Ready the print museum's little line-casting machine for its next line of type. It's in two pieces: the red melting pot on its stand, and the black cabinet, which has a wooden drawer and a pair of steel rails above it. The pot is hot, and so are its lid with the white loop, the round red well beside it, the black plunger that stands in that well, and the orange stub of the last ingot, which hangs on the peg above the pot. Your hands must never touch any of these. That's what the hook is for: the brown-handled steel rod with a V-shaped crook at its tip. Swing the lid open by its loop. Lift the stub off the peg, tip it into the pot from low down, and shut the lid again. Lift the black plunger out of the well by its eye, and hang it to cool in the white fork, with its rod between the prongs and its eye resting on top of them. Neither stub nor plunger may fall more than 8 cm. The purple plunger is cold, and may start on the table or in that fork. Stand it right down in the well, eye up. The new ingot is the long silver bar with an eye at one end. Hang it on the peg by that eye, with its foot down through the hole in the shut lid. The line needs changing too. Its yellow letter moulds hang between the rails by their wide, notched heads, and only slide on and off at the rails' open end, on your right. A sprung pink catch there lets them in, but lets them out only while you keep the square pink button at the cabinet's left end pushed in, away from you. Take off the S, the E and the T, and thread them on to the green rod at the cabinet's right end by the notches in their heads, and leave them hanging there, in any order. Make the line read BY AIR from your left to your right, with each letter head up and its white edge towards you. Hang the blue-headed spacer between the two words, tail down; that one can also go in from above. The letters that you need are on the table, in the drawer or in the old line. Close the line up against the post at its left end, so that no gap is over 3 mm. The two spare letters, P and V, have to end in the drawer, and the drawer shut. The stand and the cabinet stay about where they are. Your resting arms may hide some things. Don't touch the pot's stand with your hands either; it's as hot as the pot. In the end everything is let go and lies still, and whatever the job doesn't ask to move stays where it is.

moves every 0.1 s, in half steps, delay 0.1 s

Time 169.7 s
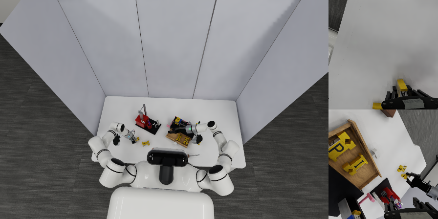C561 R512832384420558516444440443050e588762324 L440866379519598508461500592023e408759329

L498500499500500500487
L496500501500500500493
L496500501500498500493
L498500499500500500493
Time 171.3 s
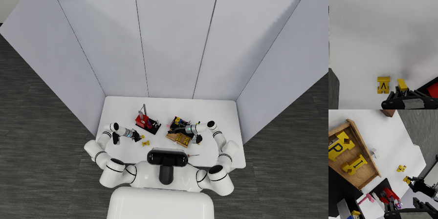C561 R511832384420558516445439443050e587762324 L455856381548587513472501596014e405762323

L632466509529486444490
L618470511527476456490
L616466512527468469490
L611466513525460474490
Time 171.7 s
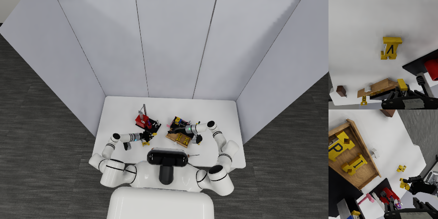C561 R511832384420558516445439443050e587762324 L480850383571561535461492592014e413774308

L592470509521466481490e578546409
L573478507515470486490
L548484509511478491490
L534488505506486494490
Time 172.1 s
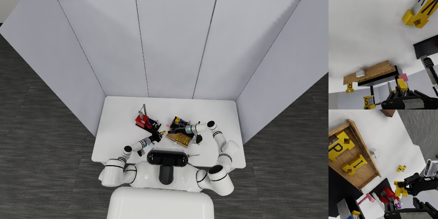C561 R511832384420558516445439443050e587762324 L497845385567546558441485580014e425782292

L515492505503494497490e506502496
L510494503e492498504
L501496503
hold
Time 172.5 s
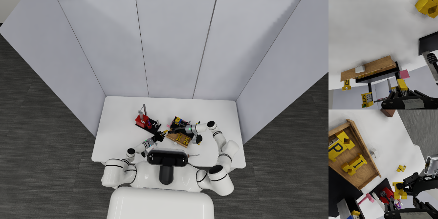C561 R511832384420558516445439443050e587762324 L499844385565544562438485577014e429783290

hold
hold
hold
R487510502
R474520502
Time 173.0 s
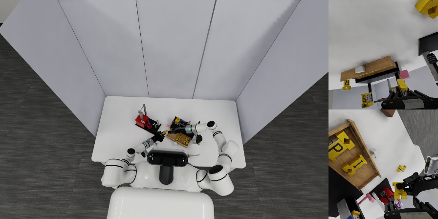C561 R511832384420558516445440443050e587762324 L500844385565544562438485577014e428783290

R463524503501498503500
R465524504
R470520501
R475514500
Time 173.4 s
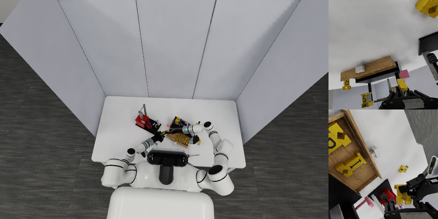C561 R506837385420557516445440442050e580763326 L500844385565544562438485577014e428783290

R485506501
R492502499
hold
hold
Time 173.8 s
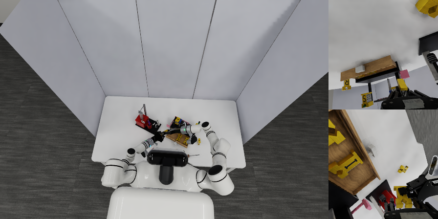C561 R503838385419557515446439442050e577764327 L500844385566544562438485577014e428783290

R500500500500500500475
R502500501500500500475
R502500501500500500483
R502500501501500498489
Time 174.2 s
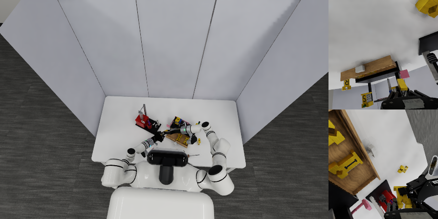C561 R503838385419557515446439442036e577764327 L500844385566544562438485577014e428783290

R502500501501500498489
R502500501500500500489
hold
hold
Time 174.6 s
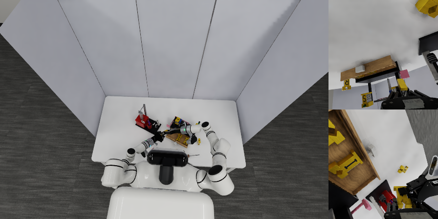C561 R503838385419557515446439442036e577764327 L500844385566544562438485577014e428783290

hold
hold
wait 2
L500502500500500500532
L500502500500500500532
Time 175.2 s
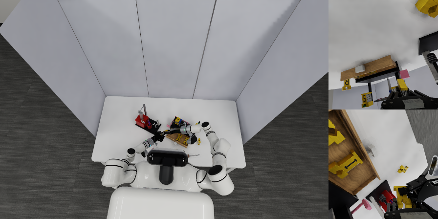C561 R503838385420557515446440442036e577764327 L500844385566543562438484577017e428783290

L498502499498500499526
L497500501500500500508
hold
hold
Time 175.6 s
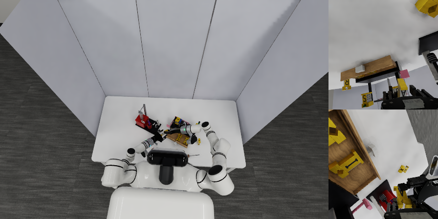C561 R503838386420558516445440442036e577764327 L500844385566543562438484577045e428783290

hold
hold
R511492497 L489492488
R525484495 L476484477
R559480500513496487490 L473484472497500501500
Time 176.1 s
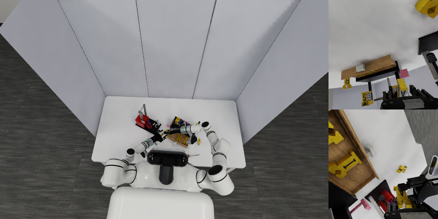C561 R503837385419557515446439442036e579763327 L498842384566543562438485577045e426783289

R584478502521492473490 L477486474496502501500
R615478508533486462490 L506496481480508498500e421470555
R637482513538480453490 L529506488463510497500e414460611
R639494513536480453490 L549506497469514505512
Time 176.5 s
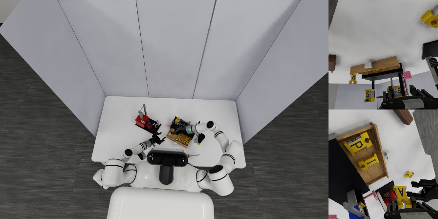C561 R519833384430569518443460428036e594758322 L498842379568549554438500578045e417779291

R585496511521488473490 L542510505480510510512
R578502504517488472490 L563520499470510514508
R575504501518484470490 L584536500467496525500
R584506508520486471490e524482483 L601544499473488539500
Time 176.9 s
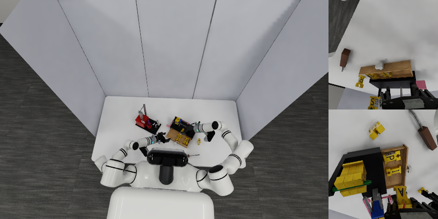C561 R537833385445580523446486417036e603750320 L508846379566564539439516578057e420777308

R557506506512492481490e515494486 L589544497485484546500
R536506499506494487490 L578534500497482543500e623480575
R516502501504496495490 L553522498503490530500
R508500501 L525512508509500524500
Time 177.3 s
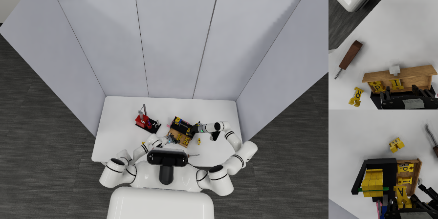C561 R546834385453584526450499413036e607748318 L524854378542583537426507567057e444780317

R504500501 L509506505505500512500
R504498501 L508500502
R503498503 L499500502
R503498503
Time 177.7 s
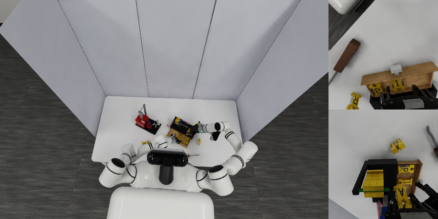C561 R547834385453584526451500413036e607748318 L526856379535585540425500566057e449776324

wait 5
R509502511
R515502524
R515502532
R508502534
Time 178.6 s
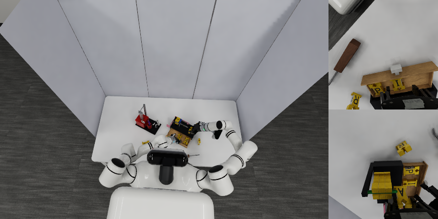C561 R551834389454585527450501413036e606748319 L526855379535585540425500567057e449776324

R503502528
R496502520
R483500513
R477500512
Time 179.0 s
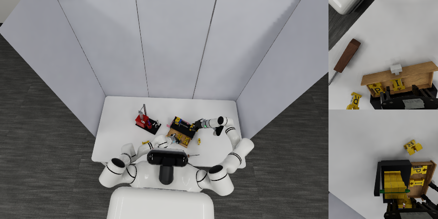C561 R553834395454584527450501413036e602748323 L526855379535585540425500567057e449776324

R469500511
R467502510
R463502511
R458500514
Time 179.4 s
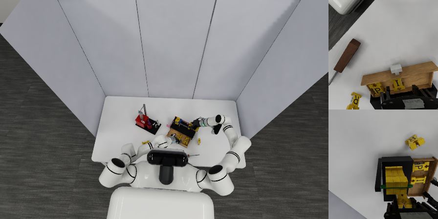C561 R550834397455585527450501414036e599748326 L526855379535585540425500567057e449776324

R448496519
R438492522501498504490
R431492526500498506490
R426494529503496505490
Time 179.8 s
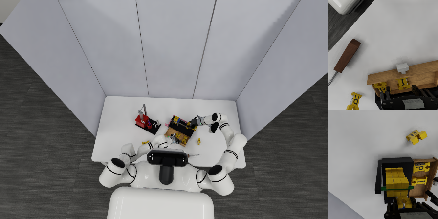C561 R546835400456586526449500414036e595748329 L526855379535585540425500567057e449776324

R429494523502496507490
R500500500500500500490
R500500500
hold
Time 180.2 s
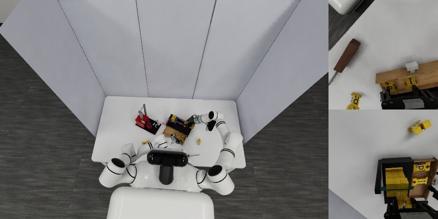C561 R542835403456586526449500414036e591748332 L526855379535585540425500567057e449776324

hold
R494500498
R496500499
R496500499
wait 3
R499498496 L500492506501510504467
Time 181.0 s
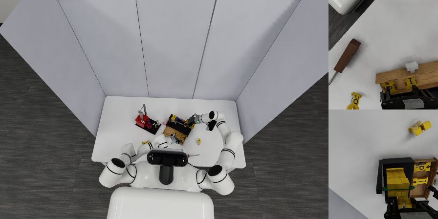C561 R543835403456586527449501414036e591748332 L526855379535585540425500567057e449775325

R502494492 L500482513503522509467
R504492482 L500462534513544519477
R504494476 L500448546519564527494e493426588
R498496466 L500438559534572532500e494420584
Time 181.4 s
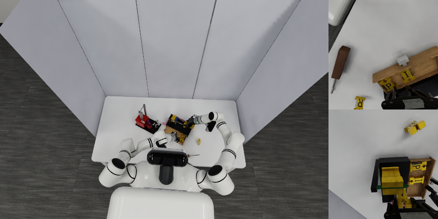C561 R541834400455586526449500414036e594748330 L526851382535587535445489583024e448770332

R493496462 L498436566544576533500
R492496460 L499444561553574536500
R493498462 L501448561560566536500
R512496458502502501490 L504460547557554533500
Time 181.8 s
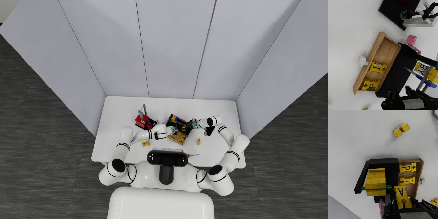C561 R537833392455586526449500414036e600747326 L525840394534582545501452588024e447758344

R527492454 L504468541552542529500
R549492453501502503490 L503480524536528520500
R553490452e547498439 L504488514524516512500
R547492465 L503494503511508506500
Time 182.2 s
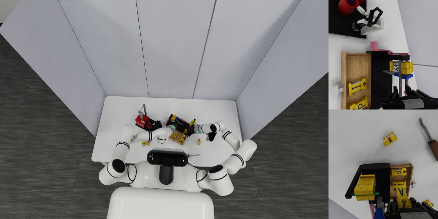C561 R541831382453584527450500413036e607746318 L525834401534572560532431565024e447755345

R533498475498504499490
R520498492
R511498499
R506498502
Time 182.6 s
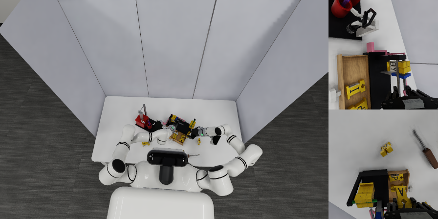C561 R546831378454584527449499414036e611746313 L525834401534571562534429562024e448756345

R506498502
R506498502
R506498502
R504500501
R504500501
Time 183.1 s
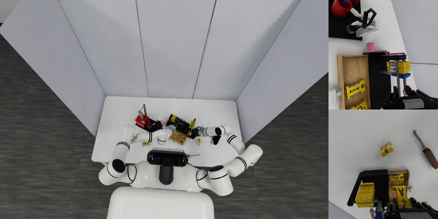C561 R546831378454584527448499414036e611746312 L525834401534571562534429562024e448756345

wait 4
L505512510
L511522518
L514526521
L517526518
L512520514
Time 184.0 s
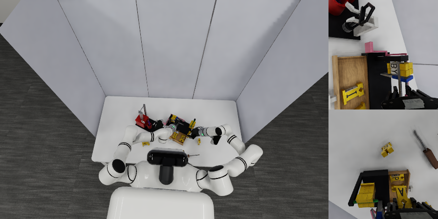C561 R546831378454584527448499415036e611746312 L527838405534571562535429562024e451756344

L511514510
L506508506
L504502501
hold
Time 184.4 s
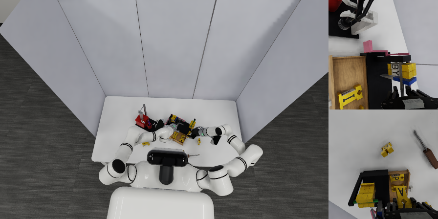C561 R546831378454584527448499415036e611746312 L528840407534571562535429562024e454757343

hold
L503500499498500499476
L503500499498500499476
L502498501500500500487
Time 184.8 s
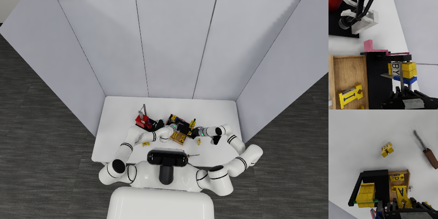C561 R546831378454584527448499415036e611746312 L528840407534571561535430562011e454757343

L500500500500500500492
L500500500500500500492
L500500500500500500492
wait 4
L503498499
L505496497
L509496497
L513496494
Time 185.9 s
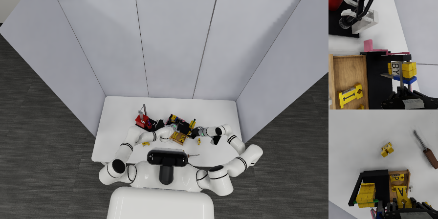C561 R546831378454584527448499415036e611746312 L528840407534571561535430562008e455757343

L518496491
L525496487501504498492
L530496485499506496492
L535494482499508496492e511490504
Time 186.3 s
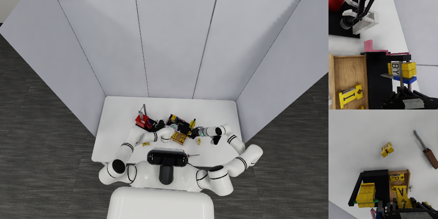C561 R546831378454584527448499415036e611746312 L528840407532571562535430563008e456757343

L539494477499510496492e513488504
L543494476499510496492
L541494476499510496492
L541494477499510496492
